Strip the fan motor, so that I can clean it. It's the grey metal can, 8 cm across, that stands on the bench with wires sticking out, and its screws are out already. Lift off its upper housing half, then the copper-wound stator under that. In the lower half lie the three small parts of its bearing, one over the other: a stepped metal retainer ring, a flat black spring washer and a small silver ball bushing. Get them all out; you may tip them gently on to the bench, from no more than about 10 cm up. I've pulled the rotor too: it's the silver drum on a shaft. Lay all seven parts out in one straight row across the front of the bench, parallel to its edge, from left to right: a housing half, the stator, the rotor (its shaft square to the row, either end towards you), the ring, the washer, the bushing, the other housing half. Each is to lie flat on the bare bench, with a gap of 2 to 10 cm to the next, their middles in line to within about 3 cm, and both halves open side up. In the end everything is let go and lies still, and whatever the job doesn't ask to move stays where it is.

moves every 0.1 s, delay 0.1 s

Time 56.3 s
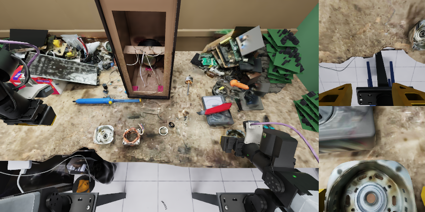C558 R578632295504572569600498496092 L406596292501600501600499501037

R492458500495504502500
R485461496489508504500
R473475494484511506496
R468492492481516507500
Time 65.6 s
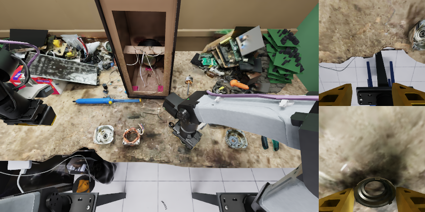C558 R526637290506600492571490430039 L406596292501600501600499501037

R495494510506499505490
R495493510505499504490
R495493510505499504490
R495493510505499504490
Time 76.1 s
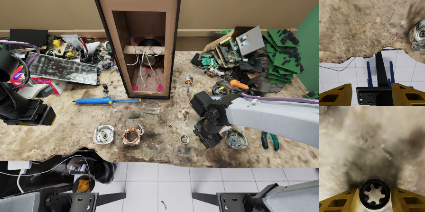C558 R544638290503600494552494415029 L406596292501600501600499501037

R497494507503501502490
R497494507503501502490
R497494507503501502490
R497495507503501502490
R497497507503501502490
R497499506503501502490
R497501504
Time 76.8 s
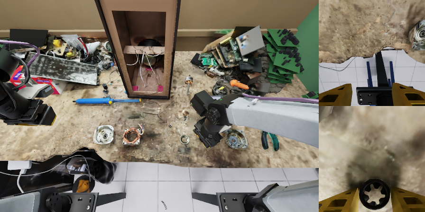C558 R544638291502600496551495414029 L406596292501600501600499501037

R498501502501500501522
R499501500501500500522
R499501499500500500519
R500501498
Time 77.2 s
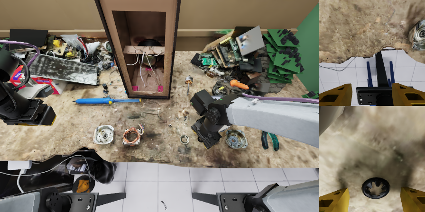C558 R543638293501600498551498414049 L406596292501600501600499501037

R501501497
R501501496
R501501496
R501501496
R501501497
R501500497
R501500498
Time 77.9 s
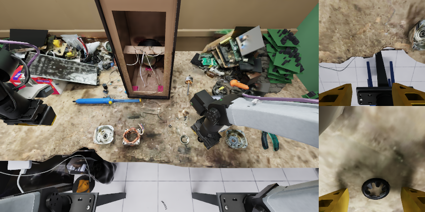C558 R543638292501600498551498414049 L406596292501600501600499501037

R500500498
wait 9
R501491499
R501482499
R496467502500499500500
R490453508502497501500
R476458516503496502500
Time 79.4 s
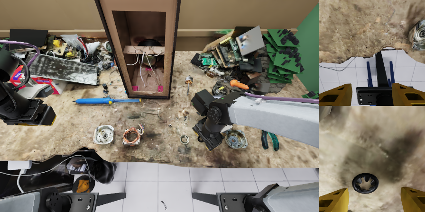C558 R544634291502600495551495414049 L406596292501600501600499501037

R466470516502494501500
R465483513500494500500
R463494514498495499495
R462500516498496498494
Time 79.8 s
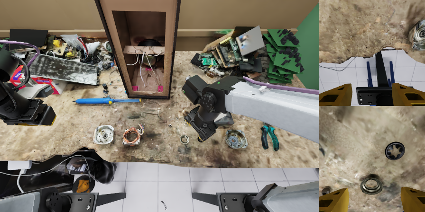C558 R535624296500600500556500417049 L406596292501600501600499501037

R462500517498496499500
R463500517499496500500
R469501514499497500500
R473502512499497500500
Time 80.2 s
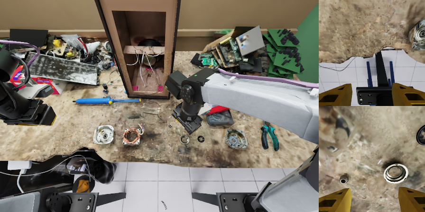C558 R522624302501600498561498421044 L406596292501600501600499501037

R476503509
R479503508499498500500
R485503506
R487504505
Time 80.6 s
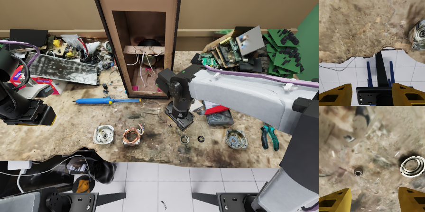C558 R516624304501600498563498422044 L406596292501600501600499501037

R487505505499499500500
R485505506
R485506506500498500500
R485506506
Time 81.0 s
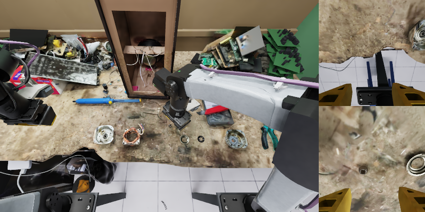C558 R515624305501600498563497423044 L406596292501600501600499501037

R486506506
R489505505
R492504504
R493503504
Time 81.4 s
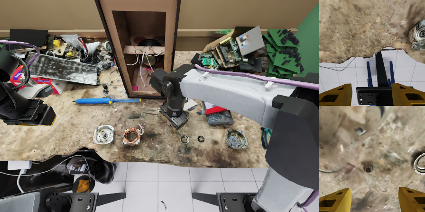C558 R512625306501600498564497423044 L406596292501600501600499501037

R493503504
R493503504
R494503502
R497502501
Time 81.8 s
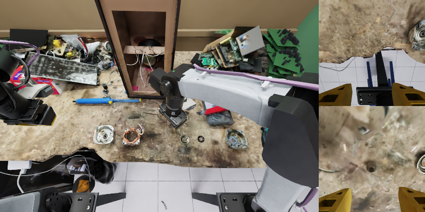C558 R511626306501600498564497424044 L406596292501600501600499501037

R498501501
hold
hold
hold
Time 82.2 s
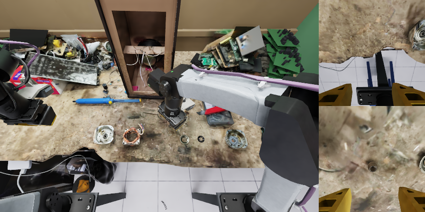C558 R511626307501600498565497424044 L406596292501600501600499501037

hold
R500510501
R499517501
R499519501
R500521501
R501521499
R501521500
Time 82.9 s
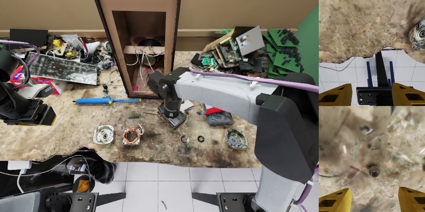C558 R510630307502600497565497424044 L406596292501600501600499501037

R500519500
R500517500
R501513500
R501510499
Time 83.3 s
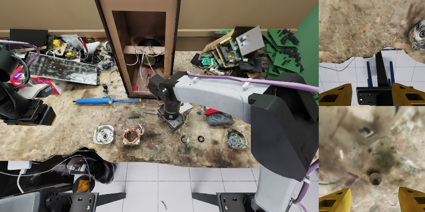C558 R510633307502600497565497424044 L406596292501600501600499501037

R501508499
R502508498
R502508498
R502508498
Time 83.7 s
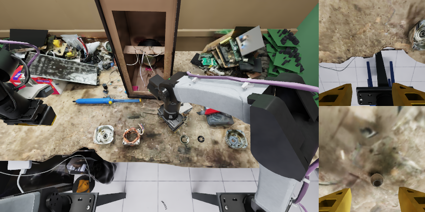C558 R510634307501600498565497424044 L406596292501600501600499501037

R502509498
R500509500
R500509501
R499509501
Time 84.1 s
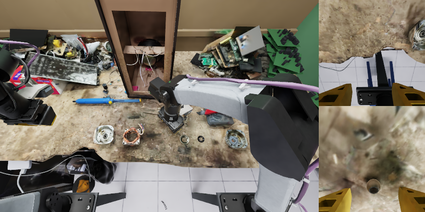C558 R511636307502600497565497424044 L406596292501600501600499501037

R500506500
R500504500
R500502500500499500460
R501501500500499500460
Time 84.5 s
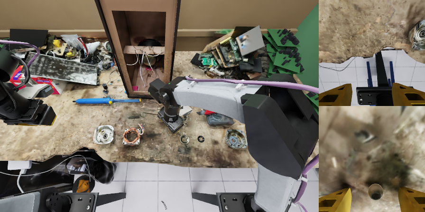C558 R510638307501600498565497424033 L406596292501600501600499501037

R501501499500499500479
R501501499500499500487
R501501499500499500487
R501501499500499500487
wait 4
R501490499499500500490
R501480499
R509465497500506500490
R517450494500511500490
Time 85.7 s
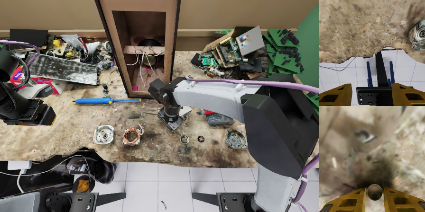C558 R511638307502600497564497424014 L406596292501600501600499501037

R528449492501515501490
R538452490502518502490
R546465486501519501490
R549478482499518499490
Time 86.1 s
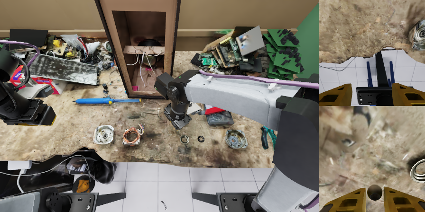C558 R518628304501600498555498417014 L406596292501600501600499501037

R547484482499517499490
R545484484500516500490
R544484487502517501490
R542485489503517502490
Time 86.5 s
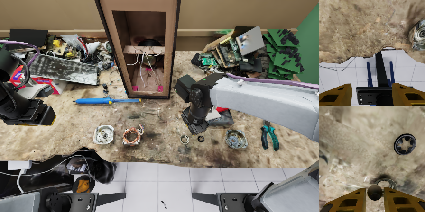C558 R533627298503600495541494409014 L406596292501600501600499501037

R541487489503516502490
R539492491504516502490
R538496492504516502490
R536499493505515502490
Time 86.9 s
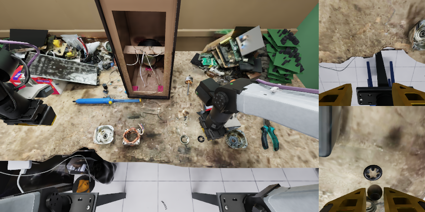C558 R547627292503600493525493404014 L406596292501600501600499501037

R523496498505511502490
R511502503506507502490
R503507507506505502490
R503511506505505502490
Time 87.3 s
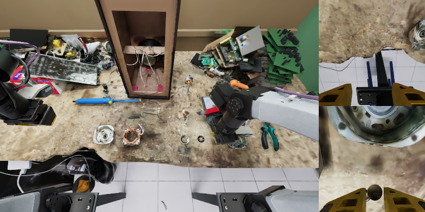C558 R555629289502600493515493401014 L406596292501600501600499501037

R502510507505505502490
R501505508504505502490
R500505507503504501490
R500505506503504501490
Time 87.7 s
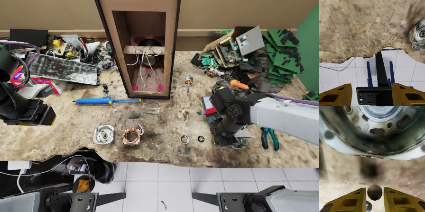C558 R555634289501600495513495401014 L406596292501600501600499501037

R501506505502503501490
R501505504502503501490
R500502505502503501490
R500499504502503501490
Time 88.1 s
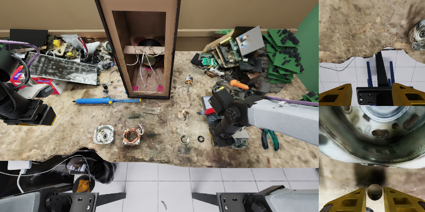C558 R555636290501600496513496401014 L406596292501600501600499501037

R501498504501503501490
R501497504
R501497503
R501497503
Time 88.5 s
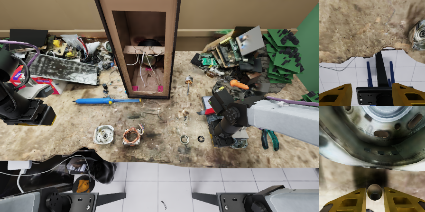C558 R555637290500600497512497401014 L406596292501600501600499501037

R500498503
R499500503
R499502502
R499504502
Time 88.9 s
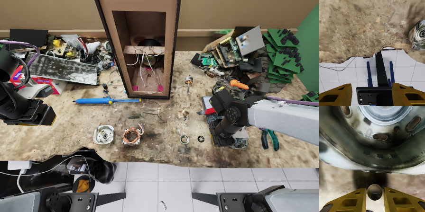C558 R556637290500600497511497401014 L406596292501600501600499501037

R499503502501500500519
R499503500500500500519
R500502499500500500515
R500502499
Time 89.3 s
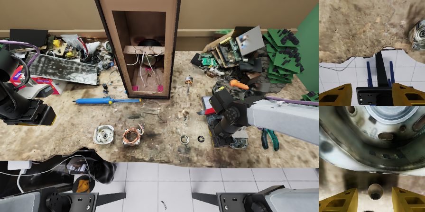C558 R555638291500600498510498401031 L406596292501600501600499501037

hold
hold
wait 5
R500492499500500500505
R500484500500500500505
